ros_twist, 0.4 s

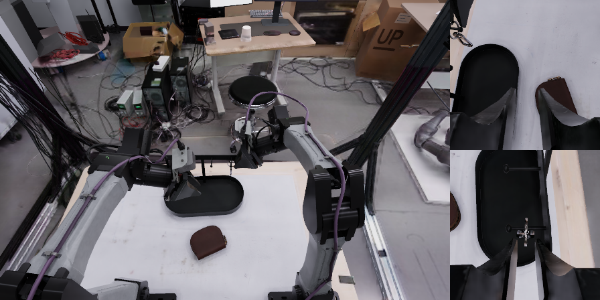R 382 -52 183, 4 88 -47, 100 -5 -1, 18. L 248 65 248, 12 -89 -44, -99 -12 -3, 24. Camera -92 -13 809, 65 0 -76, -1 -100 -1

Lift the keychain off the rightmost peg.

right_twist: {linear: {x: -0.002, y: -0.030, z: 0.013}, angular: {x: -0.01, y: 0.00, z: 0.00}}
right_gripper: {position: 0.019}
left_twist: {linear: {x: 0.000, y: 0.000, z: 0.000}, angular: {x: 0.00, y: 0.00, z: 0.00}}
left_gripper: {position: 0.023}
